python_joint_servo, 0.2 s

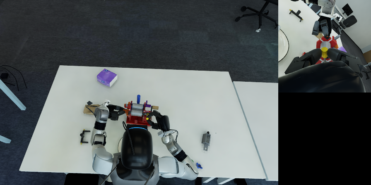R joints -6 -48 18 -39 3 10 -27, 268 -64 181, 32 91 -25, 69 -4 72, 11, tips -13 76 127, -13 95 124, -50 43 60. L joints -49 26 0 4 13 88 -59, 326 79 138, -11 -99 -1, 73 -7 -68, 21, tips 6 67 124, 8 95 129, 45 40 55. Camera -152 3 1053, 56 -1 -83, 2 -100 3
right.servo_j([-0.101, -0.840, 0.315, -0.675, 0.048, 0.173, -0.463])
right.gripper.move(0.011)
right.move_thumb(-0.013, 0.076, 0.127)
right.move_index(-0.013, 0.095, 0.124)
right.move_middle(-0.050, 0.043, 0.060)
left.servo_j([-0.853, 0.446, -0.004, 0.065, 0.218, 1.541, -1.034])
left.gripper.move(0.021)
left.move_thumb(0.006, 0.067, 0.124)
left.move_index(0.008, 0.095, 0.129)
left.move_middle(0.045, 0.040, 0.055)

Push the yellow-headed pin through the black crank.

right.servo_j([-0.123, -0.821, 0.315, -0.656, 0.069, 0.210, -0.451])
right.gripper.move(0.000)
right.move_index(-0.013, 0.096, 0.125)
left.gripper.move(0.000)
left.move_thumb(0.006, 0.068, 0.123)
left.move_index(0.008, 0.096, 0.130)
